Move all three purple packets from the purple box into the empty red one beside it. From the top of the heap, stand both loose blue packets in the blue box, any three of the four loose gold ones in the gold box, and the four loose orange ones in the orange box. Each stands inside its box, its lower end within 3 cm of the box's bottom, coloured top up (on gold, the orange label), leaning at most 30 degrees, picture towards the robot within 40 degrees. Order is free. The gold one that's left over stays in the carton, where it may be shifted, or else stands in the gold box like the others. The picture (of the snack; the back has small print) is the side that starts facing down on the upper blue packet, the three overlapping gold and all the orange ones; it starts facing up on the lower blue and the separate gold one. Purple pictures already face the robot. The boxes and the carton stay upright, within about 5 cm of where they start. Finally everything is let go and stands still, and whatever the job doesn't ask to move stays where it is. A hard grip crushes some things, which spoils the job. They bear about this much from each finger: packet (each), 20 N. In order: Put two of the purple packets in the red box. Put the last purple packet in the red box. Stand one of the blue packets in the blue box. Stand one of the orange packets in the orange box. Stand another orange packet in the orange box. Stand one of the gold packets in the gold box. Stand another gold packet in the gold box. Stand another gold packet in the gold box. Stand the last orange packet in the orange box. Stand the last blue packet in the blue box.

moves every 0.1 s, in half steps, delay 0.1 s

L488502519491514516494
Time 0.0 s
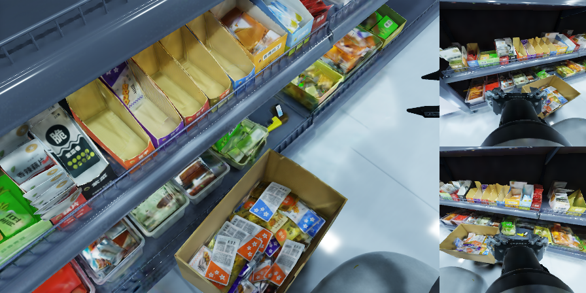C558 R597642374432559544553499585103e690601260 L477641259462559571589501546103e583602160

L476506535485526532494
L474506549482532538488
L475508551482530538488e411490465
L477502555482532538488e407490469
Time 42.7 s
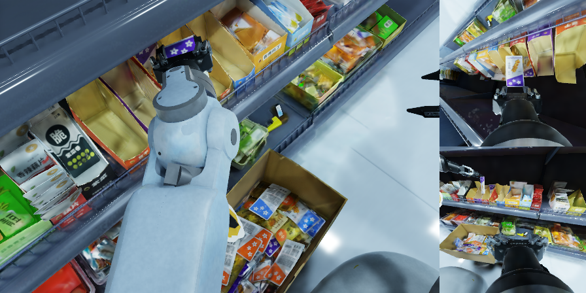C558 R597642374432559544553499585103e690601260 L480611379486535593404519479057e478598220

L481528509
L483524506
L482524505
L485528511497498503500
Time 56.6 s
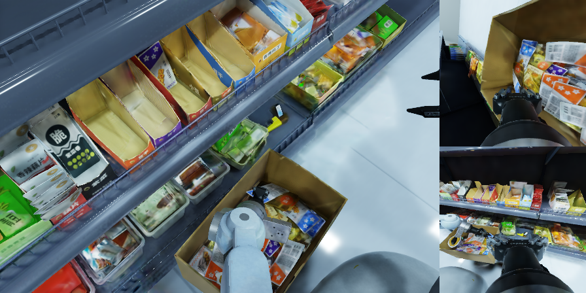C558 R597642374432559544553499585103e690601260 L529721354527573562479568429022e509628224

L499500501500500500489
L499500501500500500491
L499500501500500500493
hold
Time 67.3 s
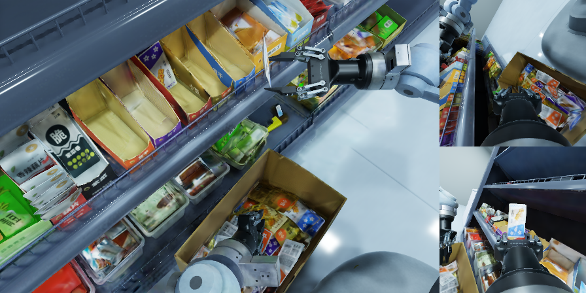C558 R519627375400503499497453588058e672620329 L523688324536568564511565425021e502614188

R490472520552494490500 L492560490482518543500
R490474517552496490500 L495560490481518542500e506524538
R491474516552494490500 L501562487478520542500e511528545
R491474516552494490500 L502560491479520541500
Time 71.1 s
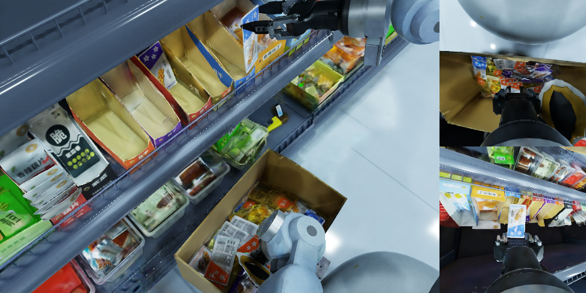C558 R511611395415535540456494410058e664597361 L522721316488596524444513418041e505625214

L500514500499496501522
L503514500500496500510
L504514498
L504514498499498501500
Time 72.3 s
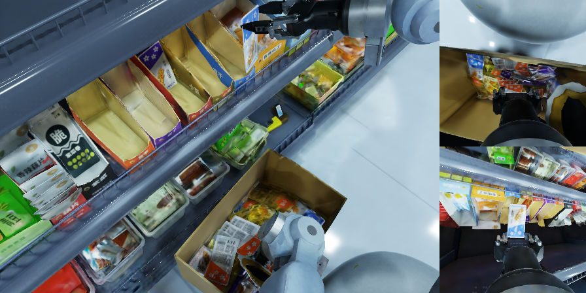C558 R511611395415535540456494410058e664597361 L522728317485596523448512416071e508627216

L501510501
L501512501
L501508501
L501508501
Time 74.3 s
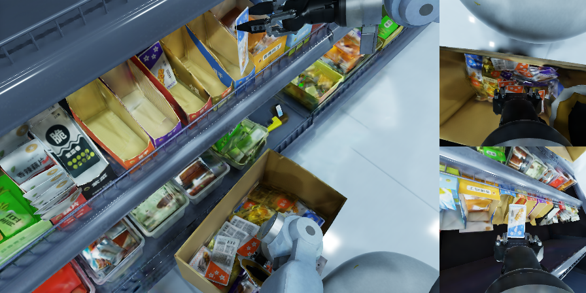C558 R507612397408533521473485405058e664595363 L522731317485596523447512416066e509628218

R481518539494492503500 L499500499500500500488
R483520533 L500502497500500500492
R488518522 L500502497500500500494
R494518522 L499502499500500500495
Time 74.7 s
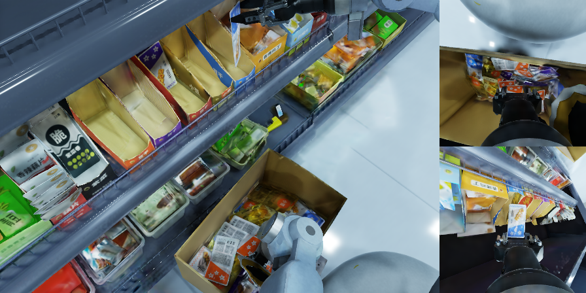C558 R503615404406531514479482404058e660595365 L522731317485596523447512416057e509628218

R494520522 L499502499500500500495
R491522519503500500500 L500500500500498500505
R476522524507508498500
R460522532510516495500
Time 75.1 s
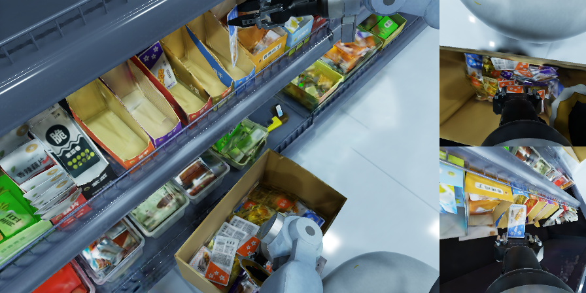C558 R502620408407532516478483404058e657597365 L522731317485596523448512416057e509628218

R448516534511524494500
R445512542510532492500
R448508539508534494500
R452508535508532494500
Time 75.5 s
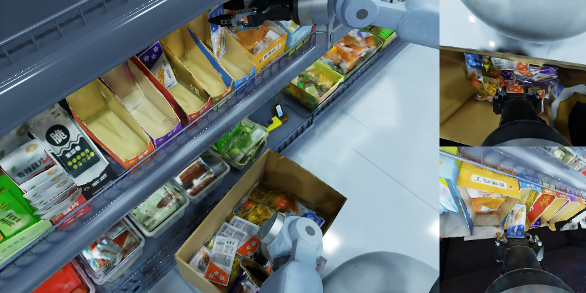C558 R493624416414535536459492409058e645603364 L522731317485596523448512416057e509628218

R462510530505532494500
R469512526503534494500
R473514524503536494500
R474516522504534493500
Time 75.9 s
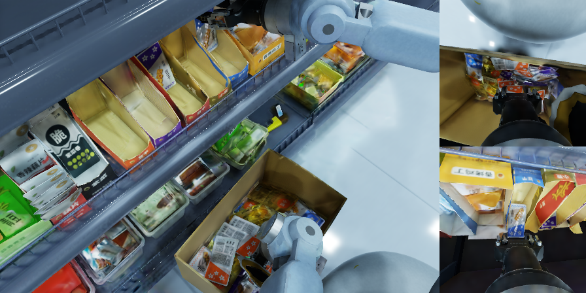C558 R487626423427536558437497423058e630610361 L522731317485596523448512416057e509628218

R482510514501520496500
R492502506
R499500504
R499496501
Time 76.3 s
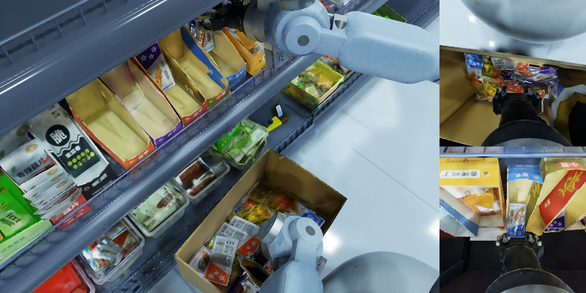C558 R484628425436538567428500431058e620613359 L522731317485596523448512415057e509628218

R499496501
R499496501
R499496501
hold
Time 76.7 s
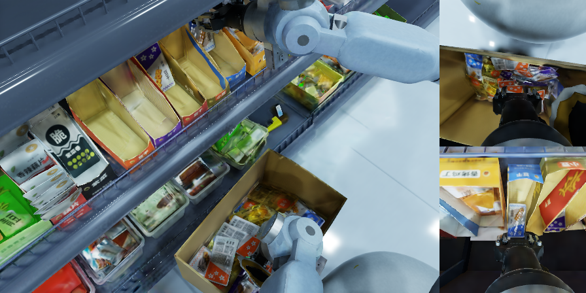C558 R484628425436538567428500431058e620613359 L522731317485596523448512415057e509628218

hold
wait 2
R505500494
R512500490
R515502487
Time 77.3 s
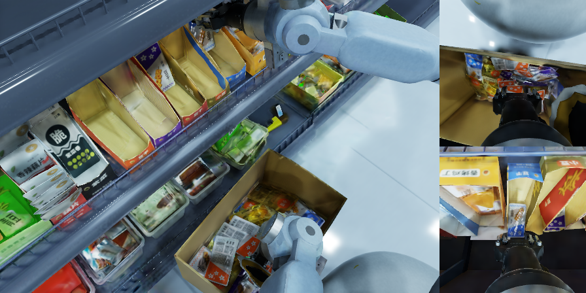C558 R484628425436537567428500431058e620613358 L522731317485596523448512415057e509628218

R512504492
R511504494
R511504494
R512504492e517494508
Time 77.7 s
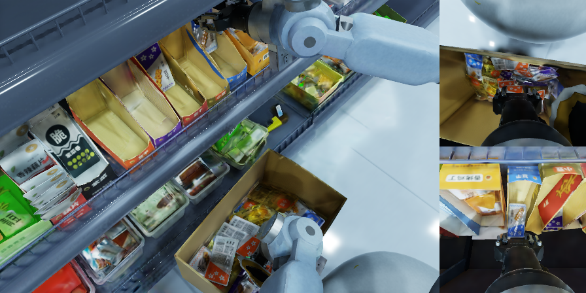C558 R486627423436537567428500431058e622613358 L522731317485596523448512415057e509628218

R514504491e517494508
R511502494
R505500494
R504504496
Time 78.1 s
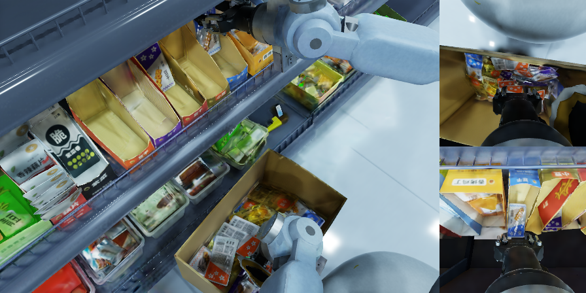C558 R488627422436537567428500431058e625612359 L522731317485596523448512415057e509628218

R504506498
R503506500
R503506500
R504506498
R501504499
hold
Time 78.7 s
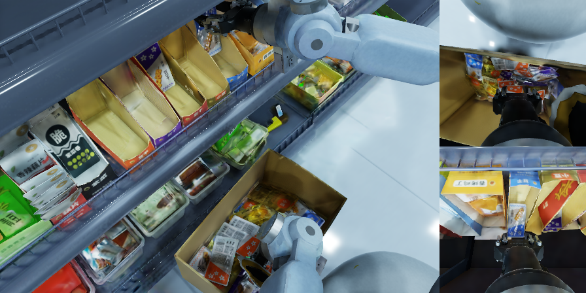C558 R488628422436538567428500431058e625612359 L522731317485596523448512415057e509628218

hold
hold
R500498494505480507500
R499494489508462515500
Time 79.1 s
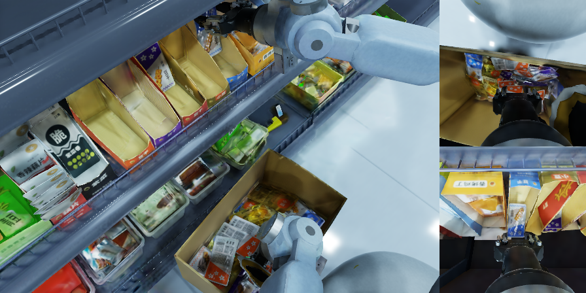C558 R487627421433536565430499428058e627612359 L522731317485596523448512415057e509628218

R511500499511460515500
R506502497511460515500
R500506506510466512500
R499510518512472511500
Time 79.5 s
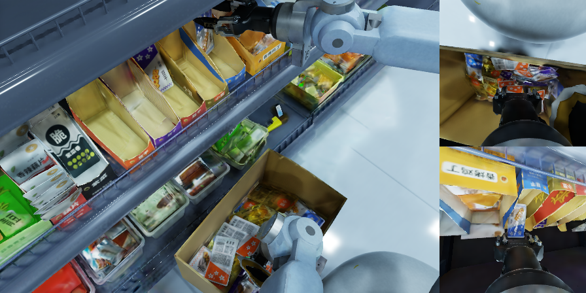C558 R487626419413523544454498411058e639606363 L522731317485596523448512415057e509628218

R491508524507484507500
R490506534
R483500528501502501500
R480500522501504501500
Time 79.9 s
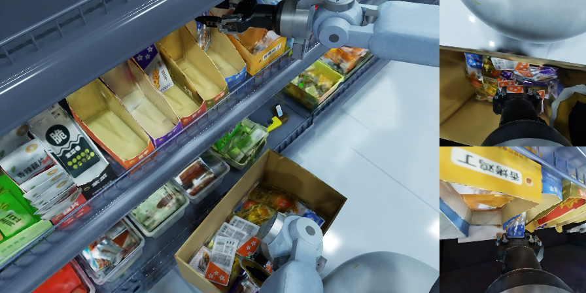C558 R485627423409518537463500407058e639605365 L522731317485596523448512415057e509628218

R484506521498522493500
R488508519495540487500
R480500501494542489500
R483500504492542490500
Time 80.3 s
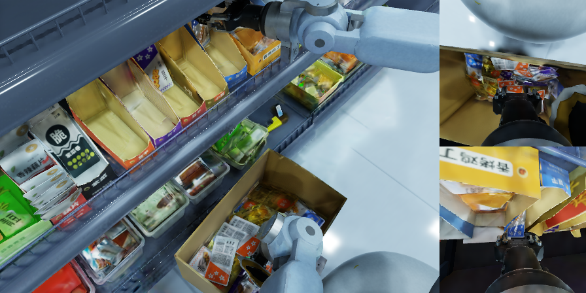C558 R483630428419524554445501417058e632608363 L522731317485596523448512415057e509628218

R489496503496524496500
R491492498
R503496508
R503496506
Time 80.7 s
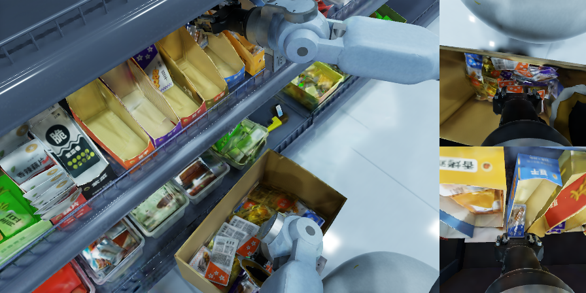C558 R481630428428528564434501425058e624611360 L522731317485596523448512415057e509628218

R502496504
R502496504
hold
hold
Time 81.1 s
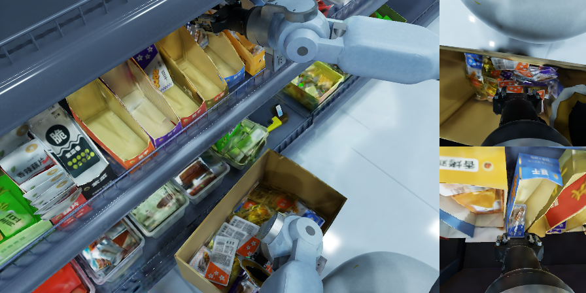C558 R481630428428528564434501425058e624611360 L522731317485596523448512415057e509628218

R497502506499502499500
R495504509500506497500
R493506507499506499500
R492506500
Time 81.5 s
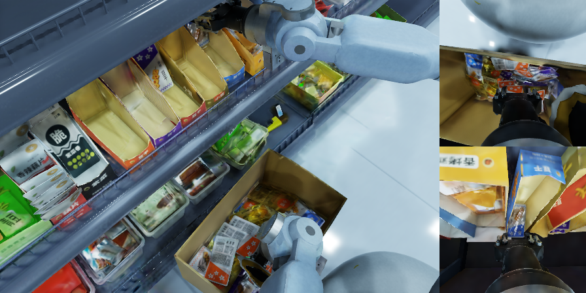C558 R481630430430528566432501427058e622611360 L522731317485596523448512415057e509628218

R496510502499502499500
R500500500500500500500
R500500500
hold
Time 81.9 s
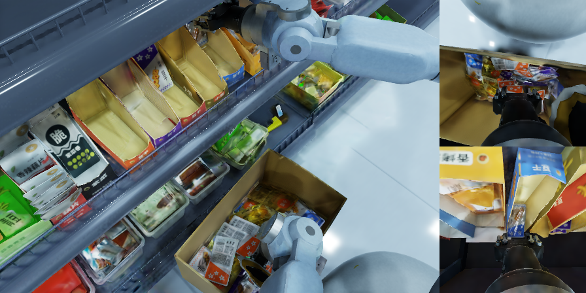C558 R481630431431529567431501428058e621611360 L522731317485596523448512415057e509628218

R499504499
R499508499
R498514496
R498516496499502499500
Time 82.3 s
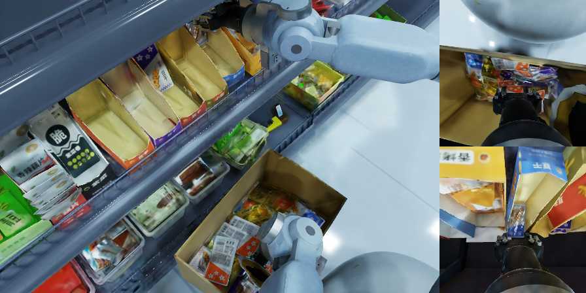C558 R481630431431528566431501428058e621611360 L522731317485596523448512415057e509628218

R498520496
R498524493
R500500500500500500500
R500500500
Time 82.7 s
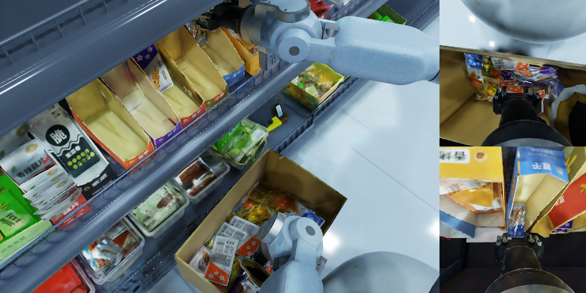C558 R480630431431527567430501429058e620611360 L522731317485596523448512415057e509628218

hold
R499504499
R499504499
R500504497500500500514 L504492498
R500504497500500500514 L508482500
R499494501500500500511 L521478503
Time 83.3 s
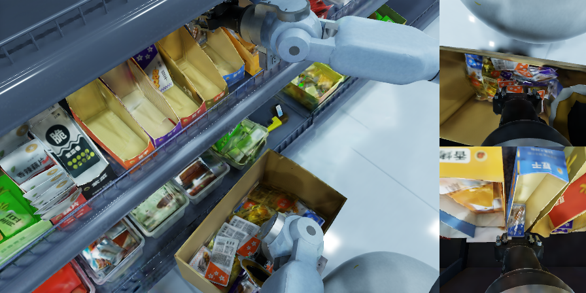C558 R480630431431527567430501429064e620611360 L522730317485596523448512415057e509628217

R497484503 L529478504
R497474503 L541470505
R496466504 L548460506
R517470481 L550440508
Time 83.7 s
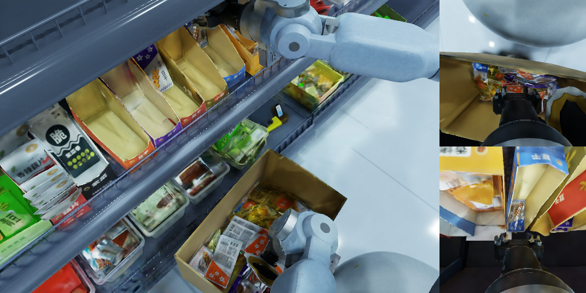C558 R480628432432528567430501428071e621611360 L528725317485596522448511415057e511629217

R541474458 L548428506
R562484429 L544416508503500494500
R571484413 L541410505505498488500
R566492401501488501500 L506414500510488474500
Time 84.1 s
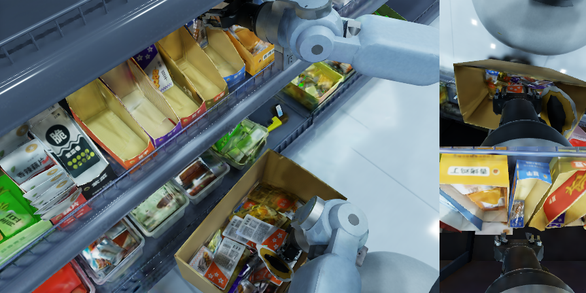C558 R490624424432528568429501429071e630612359 L537711317487597522449513415057e511628216

R557498395504476501500 L476422491512480460500
R546512396510462501500 L446426491512478457500
R534520391513450501500 L449426497513478455500
R535532394513448501500 L448426498511478456500
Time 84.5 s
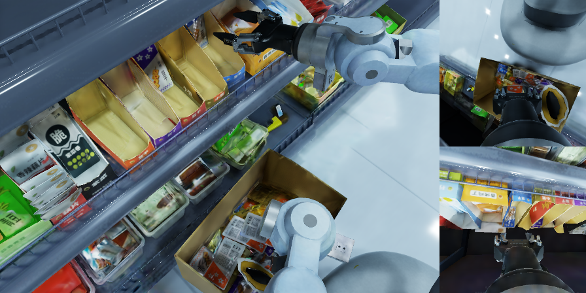C558 R500624404420524554445505417071e650609358 L535696315513595529467531411057e505623206

R535530396513448501500 L448428498511478456500e465456446
R535534396514448499500 L444426505511476456500e471458455
R536532401514448499500 L438430503508476459500
R535536399513448498500 L441426511508476456500
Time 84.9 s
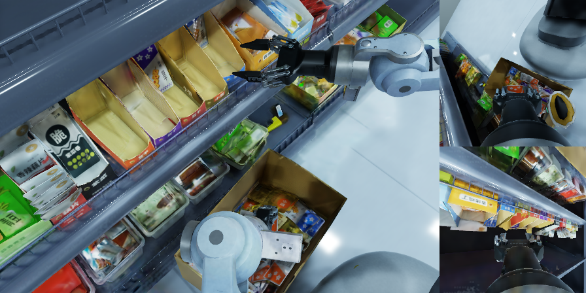C558 R506629382404519522480514403071e667598359 L528681315539583539494544411057e499615196

R535536405514448499500 L443426515506476457500
R535534405514448499500 L440424527505474459500
R537536409514450499500 L444420535504472457500
R534530409513450501500 L454414547505470459500
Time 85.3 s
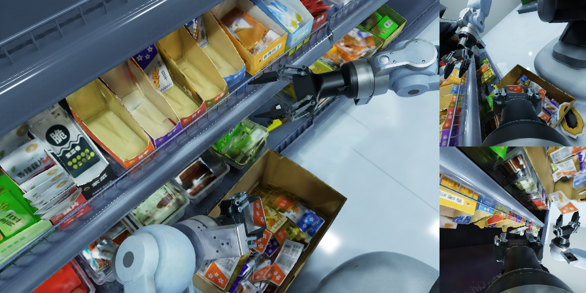C558 R513636361403519486518523404071e672591361 L519665319557565551525545414057e497612193

R534532406514448499500 L464410557504470460500
R532530408516448501500e479516502 L494402557508476459500
R531528407514448502500e473524503 L511398550511478458500
R516514450507472501500 L510442528507488474500
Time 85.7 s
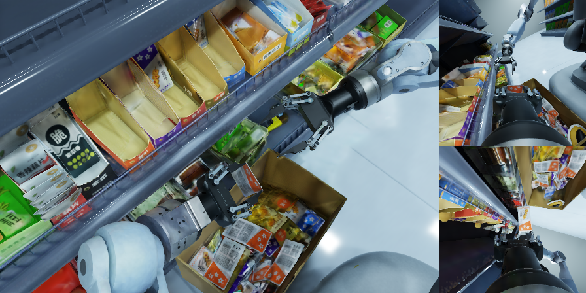C558 R521642341415522453552532421071e669592362 L515645330563544564553536424057e498614196

R501504490503494500500 L505484507503498494500
hold
hold
hold
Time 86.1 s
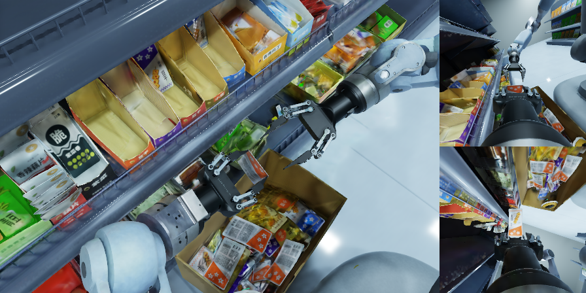C558 R522643337418523447558534426071e667594362 L516641332564538567558533426057e499616196

hold
R501498499500500500506
R501498499500500500506
R501500499500500500505
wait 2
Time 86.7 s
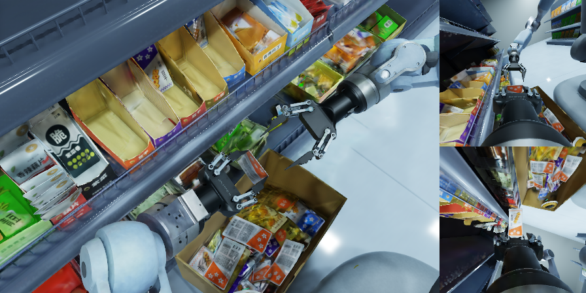C558 R522643337418523447558534426076e667594362 L516641332564538567558534426057e499616196

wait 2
R485504489500500497500
R471508482501502496500
R474500481
R479500484
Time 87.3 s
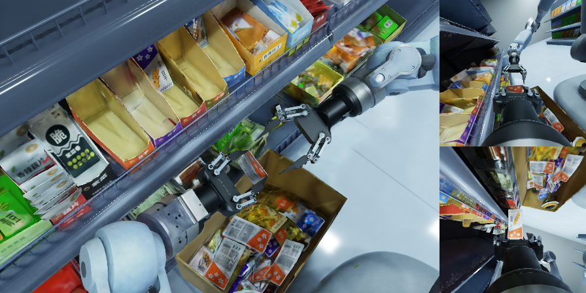C558 R519645335418525448558533425077e666595362 L516641332564538567558534426057e499616196

R478504488500500497500
R477504484
R485500492e486494512
R487502494e488492513
